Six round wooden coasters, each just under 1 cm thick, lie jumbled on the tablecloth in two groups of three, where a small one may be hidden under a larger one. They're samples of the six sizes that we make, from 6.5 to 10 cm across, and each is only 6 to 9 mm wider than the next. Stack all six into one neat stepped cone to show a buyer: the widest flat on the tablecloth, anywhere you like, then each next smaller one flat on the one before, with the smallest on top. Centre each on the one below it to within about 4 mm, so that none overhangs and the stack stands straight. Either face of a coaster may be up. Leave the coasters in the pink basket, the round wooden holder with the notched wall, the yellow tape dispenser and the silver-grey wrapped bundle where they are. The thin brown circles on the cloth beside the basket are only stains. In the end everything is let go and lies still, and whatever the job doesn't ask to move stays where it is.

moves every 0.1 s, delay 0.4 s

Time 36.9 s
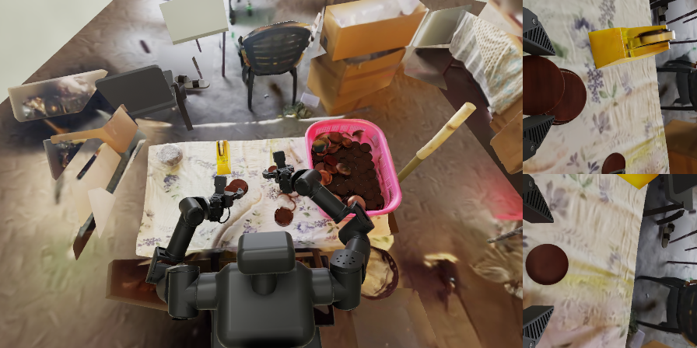C561 R518822434481574564596500528096e589769335 L467817403511575566599500483072e413790298

hold
L502501513
L504502525
L506506531
L506511532
L505514520
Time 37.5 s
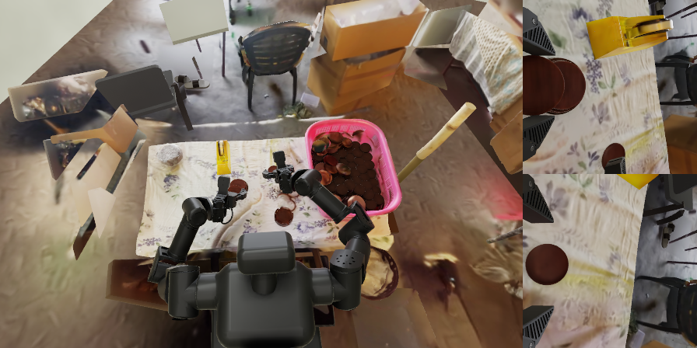C561 R518822434481574564596500528096e589769335 L470817403513574566598500482072e415790299

L503514508
L501513501
L499511500
L499507500
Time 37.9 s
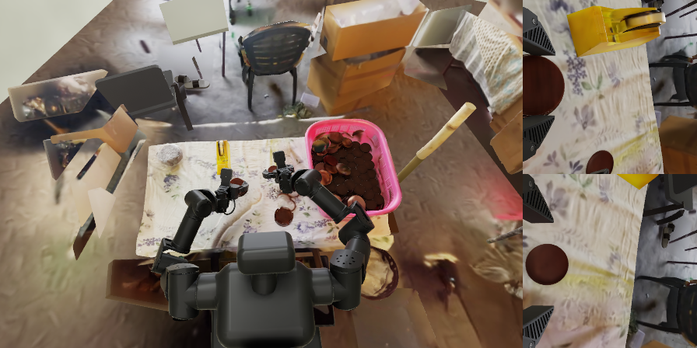C561 R518822434481574564596500528096e589769335 L472820415512574566598500482072e417788306

L500503499
hold
hold
hold
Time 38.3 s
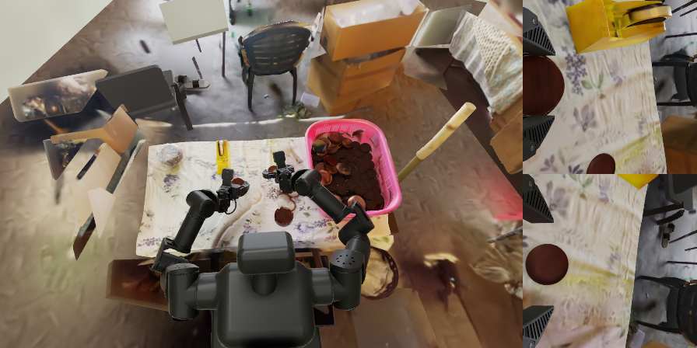C561 R518822434481574564596500528096e589769335 L473825416513574566598499482072e418788307

hold
R500500500500500500483 L500500500500500500514
R500500500500500500483 L500500500500500500510
R500500500500500500486 L500500500500500500509
R500500500500500500495
hold
